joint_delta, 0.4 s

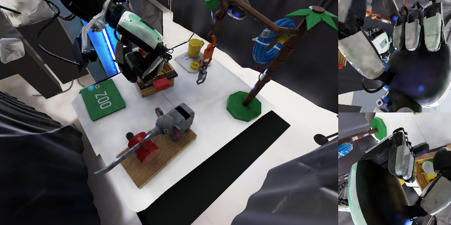R joints -17 -64 41 -75 -31 -10, 400 -68 107, 3 -12 -99, -77 -64 5, 14, tips 15 92 76, 16 51 79, 15 73 13, 34 72 4, 50 73 -9. L joints 59 -40 50 1 -79 94, 451 211 217, 48 -47 -74, 43 -61 66, 32, tips 35 -104 68, 35 -45 70, 19 -73 9, 32 -72 -5, 47 -70 -19. Camera 668 -182 402, -41 33 -85, 60 80 2

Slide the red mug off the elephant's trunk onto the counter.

R474548537522677314506t500500500i500500500 L500500500500500500505t500500500i500500500
